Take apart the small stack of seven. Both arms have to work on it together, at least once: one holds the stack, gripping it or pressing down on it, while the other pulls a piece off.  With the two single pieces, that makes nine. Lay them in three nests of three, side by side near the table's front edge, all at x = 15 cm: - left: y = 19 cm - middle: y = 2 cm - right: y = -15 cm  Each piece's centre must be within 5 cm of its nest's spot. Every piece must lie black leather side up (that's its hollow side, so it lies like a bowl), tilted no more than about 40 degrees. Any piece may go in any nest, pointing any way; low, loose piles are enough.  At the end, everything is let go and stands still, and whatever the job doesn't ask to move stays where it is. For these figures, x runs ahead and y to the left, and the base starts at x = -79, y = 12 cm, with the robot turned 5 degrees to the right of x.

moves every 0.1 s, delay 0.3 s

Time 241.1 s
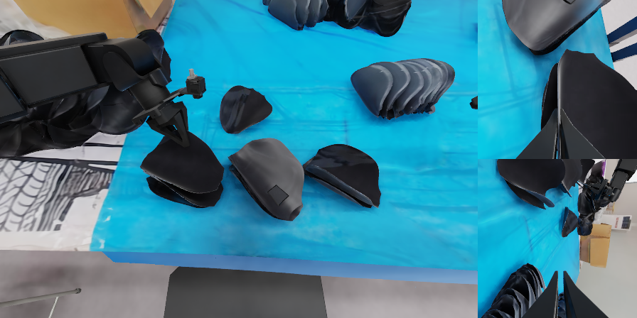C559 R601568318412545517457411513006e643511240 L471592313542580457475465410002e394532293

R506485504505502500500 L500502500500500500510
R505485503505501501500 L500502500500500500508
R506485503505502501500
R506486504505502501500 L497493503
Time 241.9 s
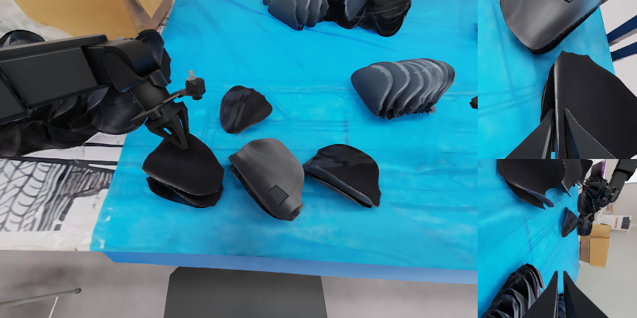C559 R601568318412545518457411513006e643511240 L471592312542579456474464410011e394531293

R506486504505502500500 L491479513503497502527e497472500
R506486504504502500500 L501486508503494503524e498478500
R506485503504502501500 L507488509505492505511
R505485504505502501500 L516490505507490504506
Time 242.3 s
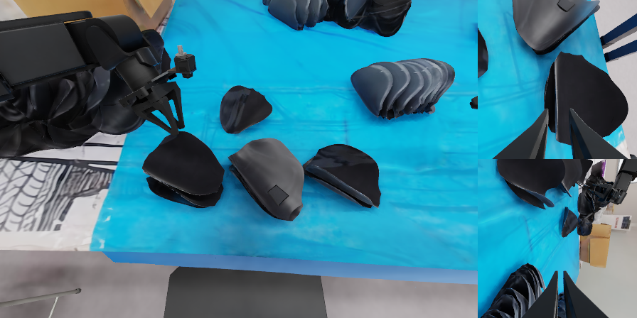C559 R601568318412545518457411513006e643511240 L468583317543579457474465410029e394526294

R506485504505502501500 L523491505509489505500
R506485503505501501500 L526490504510489505500
R506486504505502500500 L528492505510489505500
R506486504504502500500 L530493503510489505500
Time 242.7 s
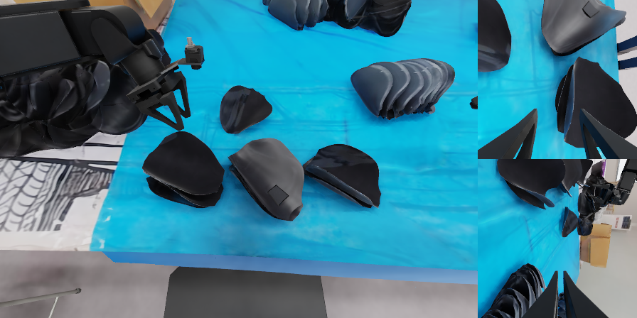C559 R601568318412545517457411513006e643511240 L471583322543585469493469405046e394521294

R506485504504502501500 L532494503510490505500
R506485504505502501500 L532494501510491505500
R506486504505502500500 L531495503510490505500
R506486504505502500500 L531496501509490505500
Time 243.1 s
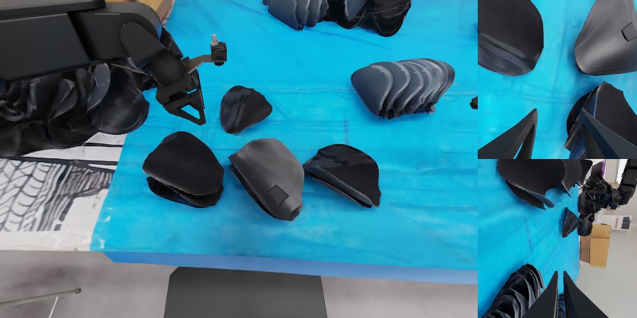C559 R601568318412545517457411513006e643511240 L480584327538592490518482403046e396521296

R506485504505502501500 L530498502509489506500
R506485504505502501500 L530500501508490506500e531508518
R506486504504502500500 L530502499507490506500e535508519
R506486504504502500500 L530504499507488505500
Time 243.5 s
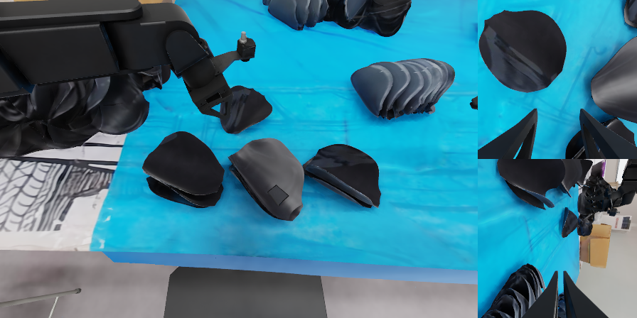C559 R601568318412545517457411513006e643511240 L491585332530595510540497409046e404523301

R506485504505502501500 L530506499507489506500
R505485504505502501500 L529509498506490507500
R506486504505502501500 L526509500506490506500
R506486504505502501500 L516507501503493504500
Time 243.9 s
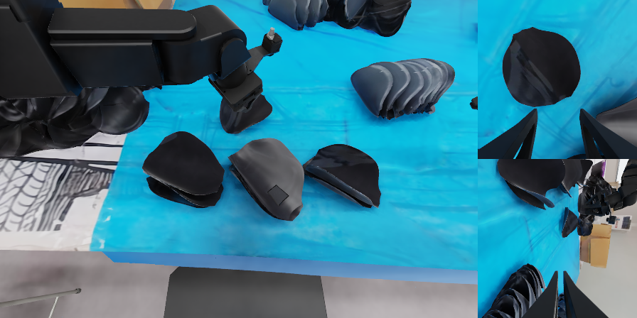C559 R601568318412545517457411513006e643511240 L501585336517594528559513420046e418525309

R506486504504502500500 L508510503502495504500e524492506
R506486504504502500500 L503512506503494504500e521492505
R506485504505502501500 L504510506503496505500
R505485504505502501500 L506502508503498502500
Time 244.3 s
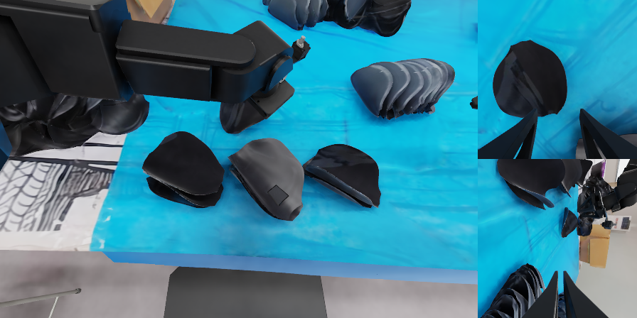C559 R601568318412545517457411513006e643511240 L511587336509593536567521429046e434526314

R506486504505502500500 L501502509503498501500
R506486504504502500500 L498504507502498501500
R506485504504502501500 L499506504e507494502
R505485504505502501500 L500505502e508493502
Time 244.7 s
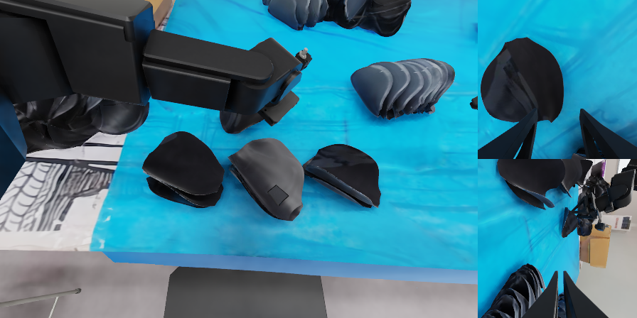C559 R601568318412545517457411513006e643511240 L512592337503592538570525433046e440526315

R506485504505502500500 L498503502501499503500
R506485504505502500500 L499499506
R505485504505502501500 L500498505
R506485504505502501500 L498497504
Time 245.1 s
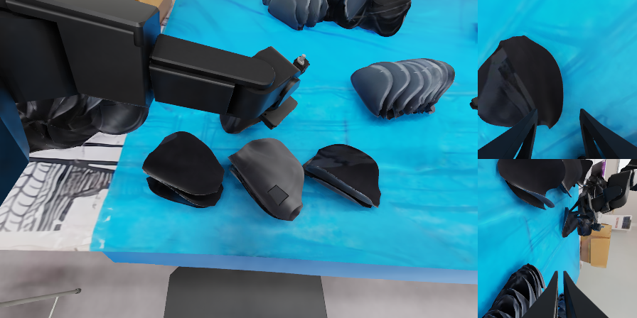C559 R601568318412545517457411514006e643511240 L513596337502593538571525434046e442526315

R506485504505502501500 L498497503
R506485503505502501500 L498497503
R506486503505502500500 L498497503
R506486503504502500500 L498497503
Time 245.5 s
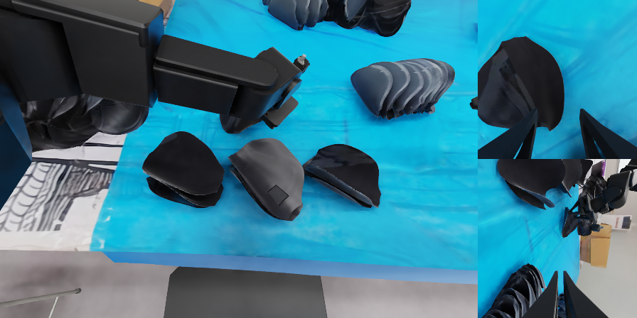C559 R601568318412545517457411514006e643511240 L513596338502592538571526435046e443526315

R506485504504502501500 L499496504
R506485504505502501500 L499496503
R506485504505502500500 L499498502
R506485503505502500500
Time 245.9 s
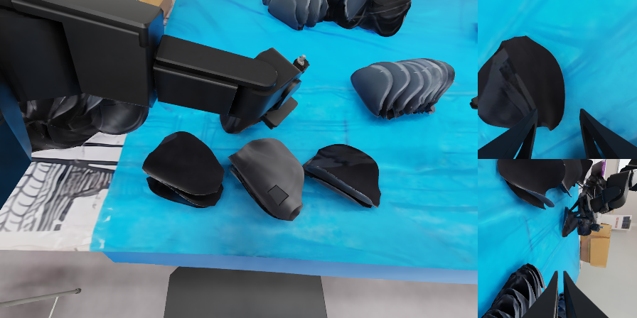C559 R601568318412545517457411514006e643511240 L513596338501592539571526435046e443526315

R506485504505502501500
R506485503505502501500
R506485504505502501500
R506486503505501501500
R506486503504502500500
R506486504504502500500
R506485504505502501500
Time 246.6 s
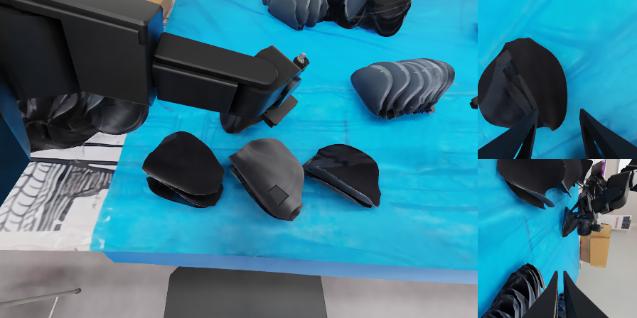C559 R601568318412545517457411513006e643511240 L512596339501592539571527435046e443525315

R506485504505502501500
R506486504505502500500
R506486504504502500500
R506485504504502501500 L501507504
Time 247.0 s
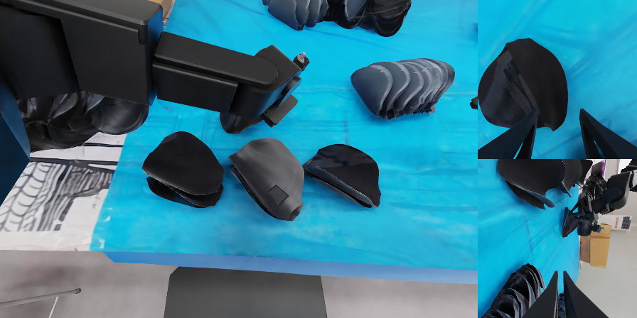C559 R601568318412545517457411513006e643511240 L512595339501592539571527435046e443525315

R506485504505502501500 L501514507
R506485504505502500500 L499514505
R506486504505502500500 L501517501
R506485504505502501500 L502520498
R506485504505502501500 L501521498
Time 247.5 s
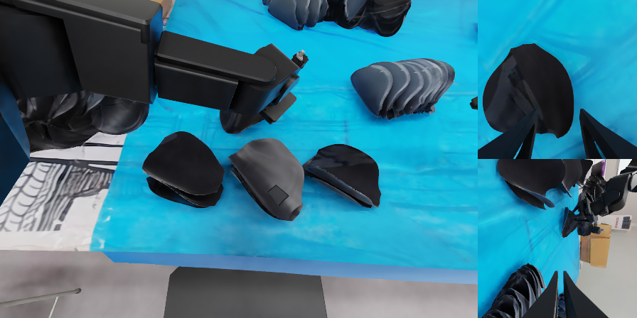C559 R601568318412545517457411513006e643511240 L512596342501591541571528436046e443526315

R506485504505502501500 L501515496
R506486503504502500500 L502513497
R506486504504502500500 L503514496
R506485504505502501500 L503516497
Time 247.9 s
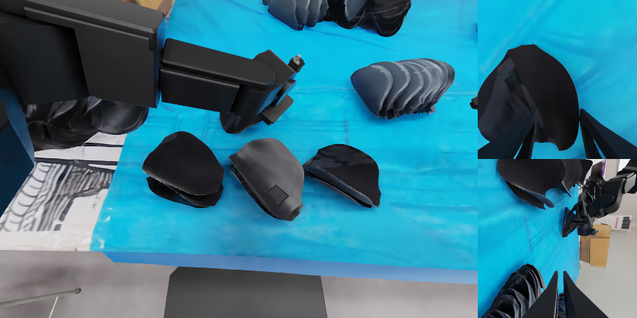C559 R601568318412545517457411513006e643511240 L512600344501591541572528436046e443528315

R505485504505502501500 L502516496
R506486504505502500500 L502515497
R506485504505502500500 L502513496
R505485504505502501500 L502511495
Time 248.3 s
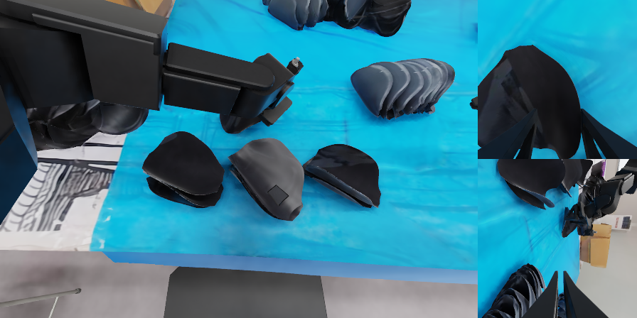C559 R601568318412545517457411513006e643511240 L512602345501591541572528436046e444529315

R505485503505502501500 L503509494
R506486503504502501500 L503508493498500500460
R506486503504502501500 L503508493498500500460
R506485504505502500500 L503508493498501500467
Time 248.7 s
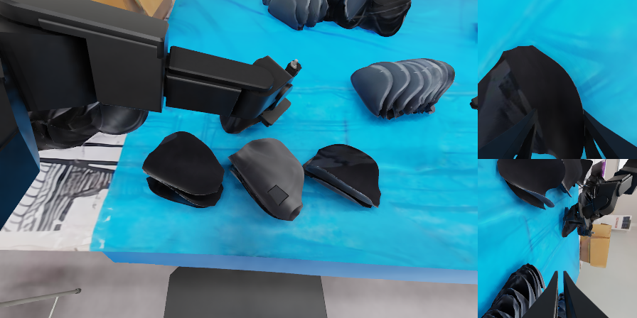C559 R601568318412545517457411513006e643511240 L512604346500591541572528436046e444530315

R506485504505502500500 L503508493498501500487
R506485504505502501500 L503510492498501500489
R506485503505502501500 L502510493498501500489
R506486503504502501500 L502510492498501500489
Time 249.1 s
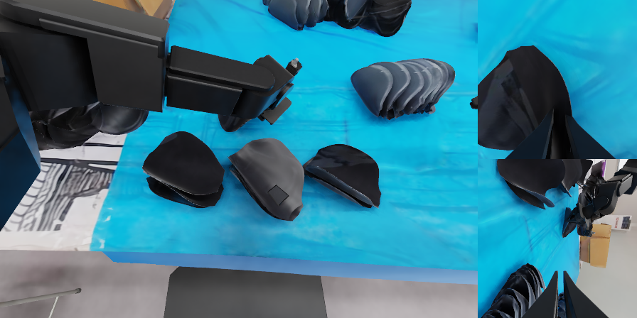C559 R601568318412545517457411513006e643511240 L512603346500591542572529437011e444530315

R506486503504502500500 L501510492
R506486504505502500500 L501510492
R505485504505502501500 L501510492
R506485504505502501500 L501510492
R506485503505501501500 L501510492
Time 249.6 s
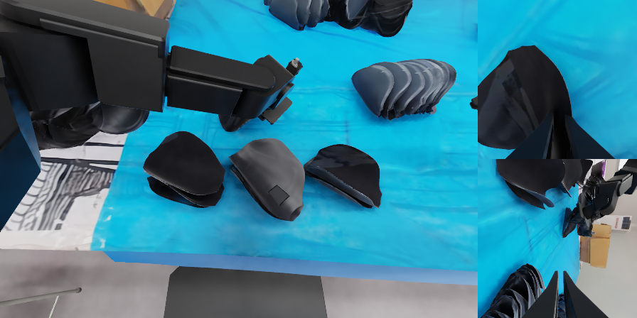C560 R606568315412545518457411514006e648511237 L517603344501591542572529437011e449530312

R506486503504502500500 L501510492
R506486504504502500500 L501510492
R506485504505502501500 L501510492
R506485504505502501500 L501510492
R506486504505502500500 L501510492
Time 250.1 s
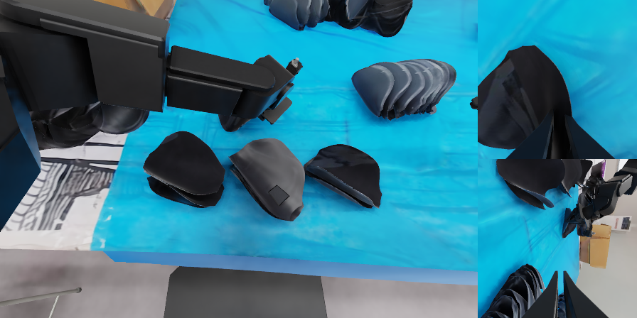C560 R606568315412545517457411514006e648511237 L517603344501591542572529437010e449530312

R506486504505502500500 L502510492
R506485504504502501500 L501510492
R506485504504502501500 L501510492
R506486504505502500500 L501510492
R506486504505502500500 L501505494
R506485504505502501500 L501499495
R506485504505502501500 L501493497
R506486504504502500500 L502490497497501499491
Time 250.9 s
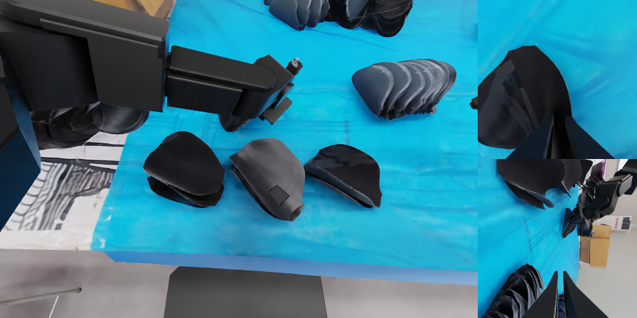C560 R606568315412545518457411513006e648511237 L517603344500591542572529437010e449530312

R506486504504502500500 L504484496497501499493
R506485504505502501500 L507477495498501499495
R505485504505502501500 L512471490
R506485504505502501500 L516463490
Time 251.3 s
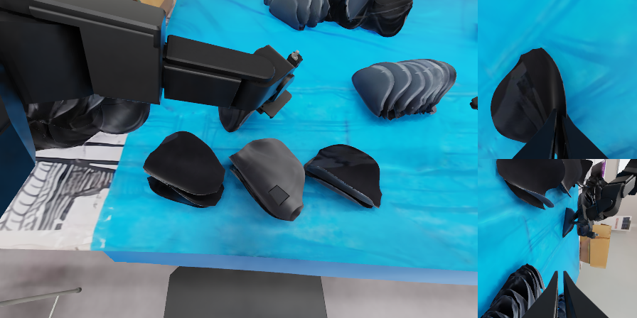C560 R606568315412545517457411514006e648511237 L516599345499591542572529437004e449526313

R506486503505502500500 L521458489500503498500
R506486504505502500500 L524459487500503498500
R506485504504502501500 L518475489500503498498
R506485503504502501500 L511490492500503498498
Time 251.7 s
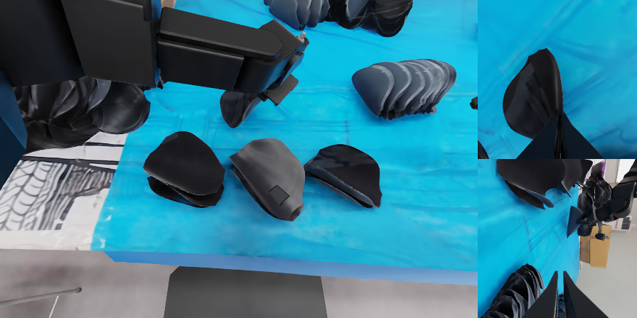C560 R606568315412545518457411513006e648511237 L518588344498592540572529437001e449520313

R506486504505502500500 L504500493
R506486504505502500500 L503501493
R505485503505502501500 L503501493
R505485503504502501500 L504501493
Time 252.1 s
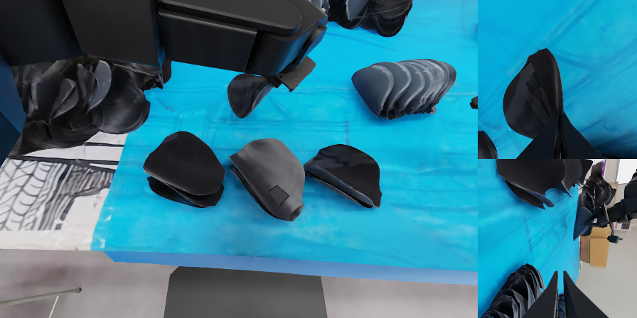C560 R606568315412545518457411513006e648511237 L522580343500591541572529436001e452514313

R506486503504502501500 L503501494
R506486504505502500500 L502501497
R506486504505502500500 L502501497
R506485503505502501500 L502501497
R506485503504502501500 L501501498
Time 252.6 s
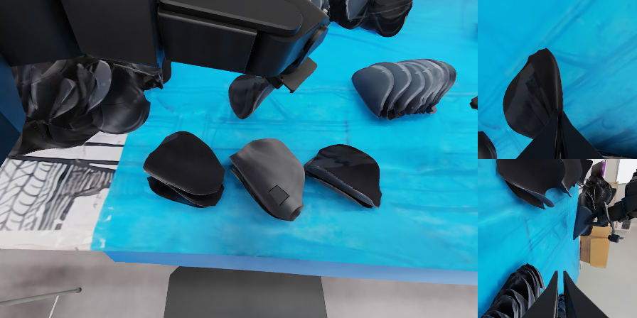C560 R606568315412545518457411513006e648511237 L523580342500592540571528435001e452514313

R506485503504502501500 L501501498
R506486504505502500500 L501501497
R506486504505502500500 L502501497
R506485503505502501500 L502501497
R506485503505502501500 L502501498
R506486503504502501500 L501501498
R506486503504502501500 L501501498
R506486503505502500500 L503501495500502500498
R506486504505502500500 L505500492500505500498
R506485503504502501500 L508499486501511500498
R506485503504502501500 L510496482503515500498
R506486504505502500500 L511494479504517501498e501485499
R506486504505502500500 L510494479504518502498e501482499
R505485503504502501500 L510493478504519502498
R506485503504502501500 L513494477504520501498
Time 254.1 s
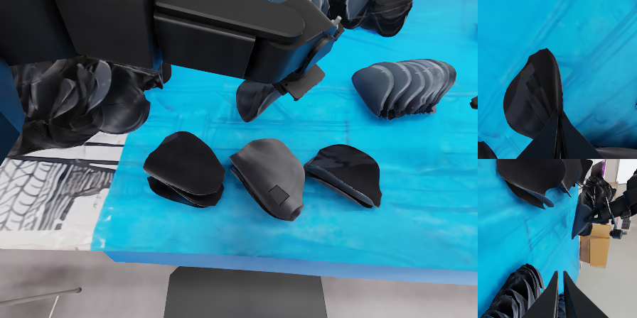C560 R606568315412545518457411513006e648511237 L528579335509590542558529424001e452513313

R506485503505502501500 L512495476504520501498
R506485504505502500500 L511494478504519501498
R506486503505502500500 L511494477504519501498
R506485504505502501500 L511494478504519501498
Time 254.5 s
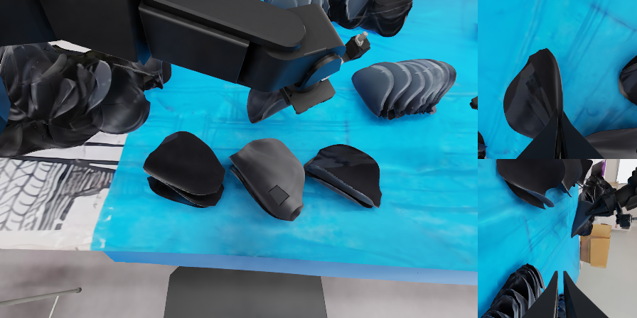C560 R606568315412545518457411514006e648511237 L532577328518589543538534414001e452509313

R506485503504502501500 L511495477504519502498
R506486503504502501500 L512495478505518501498
R506486504505502500500 L514496476504519501498e506497500
R506486504505502500500 L514498474504520502498e506498500
